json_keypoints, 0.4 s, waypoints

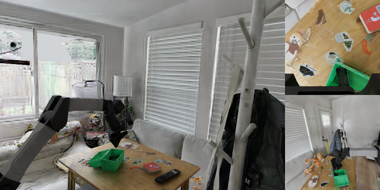R 530 122 108, 52 0 -85, -46 -84 -28, 46. Camera -14 -719 502, 65 75 -12, 76 -65 5
{"arm": {"points": [468.0, 122.5, 210.7, 545.6, 150.4, 117.5, 515.2, 94.5, 99.0]}}

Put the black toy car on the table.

{"arm": {"points": [471.5, 120.9, 190.8, 545.3, 145.4, 93.6, 512.6, 90.1, 77.4]}}
